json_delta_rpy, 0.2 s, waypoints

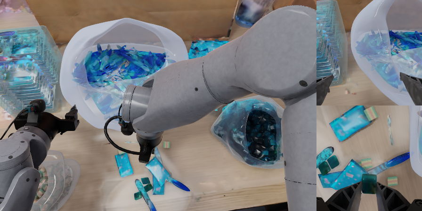R 356 -31 98, 0 -1 -100, 94 -33 0, 14. L 459 199 203, 80 -12 -58, -15 -99 0, 83. Camera 97 -15 843, 46 -7 -88, -14 -99 0

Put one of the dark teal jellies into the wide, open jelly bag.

{"right": {"position": {"x": 50.3, "y": -113.0, "z": 13.6}, "rotation": {"roll": -2.0, "pitch": -1.8, "yaw": -15.3}}}
